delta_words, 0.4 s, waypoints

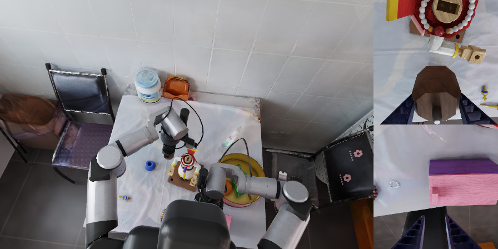R 117 1118 176, -4 98 -17, 96 -1 -27, 29. L -63 1041 436, -5 100 -3, -12 -4 -99, 54. Camera 1264, 2 87 49, 100 -2 0

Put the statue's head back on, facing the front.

R down 1 away 2 tipaway 0 close 1 L right 52 up 38 near 14 cw 7 tipright 2 close 41
